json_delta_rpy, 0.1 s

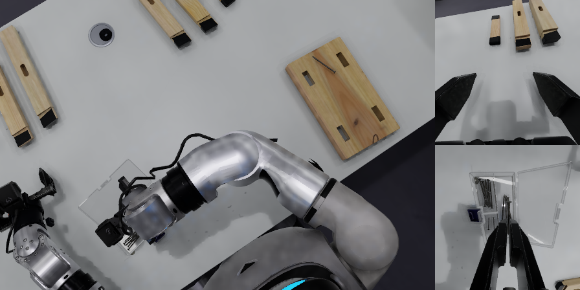R 234 120 56, 13 25 -96, 99 8 15, 2. L 415 278 32, 84 -1 -53, -8 -99 -10, 85. Camera 142 -9 773, 14 -10 -98, -58 -81 0

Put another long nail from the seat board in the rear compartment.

{"right": {"position": {"x": -1.0, "y": 2.2, "z": -1.6}, "grip": 0.00}}
